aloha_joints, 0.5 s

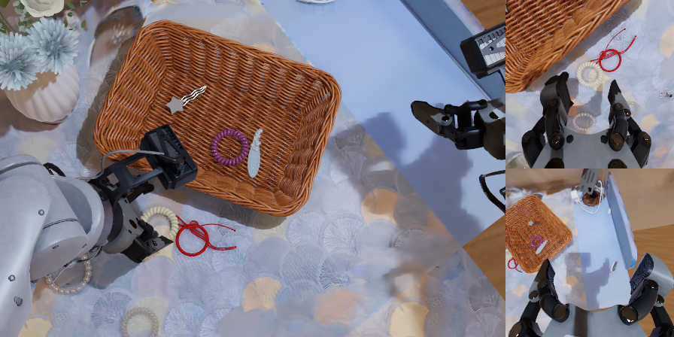R joints -88 -80 92 -127 -78 -3 63, 463 -240 209, 82 12 -55, 14 -99 0, 121. L joints 30 -55 -19 -76 37 -36 -51, 459 139 53, 9 -37 -93, -96 -28 2, 59. Camera 234 76 916, 28 -9 -96, -31 -95 0
[0.528, -0.953, -0.337, -1.323, 0.652, -0.631, -0.894, 0.49, -1.539, -1.396, 1.611, -2.217, -1.354, -0.050, 1.107, 1.00]

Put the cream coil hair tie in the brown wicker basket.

[0.533, -0.960, -0.327, -1.292, 0.683, -0.668, -0.857, 0.50, -1.539, -1.396, 1.611, -2.217, -1.354, -0.050, 1.107, 1.00]
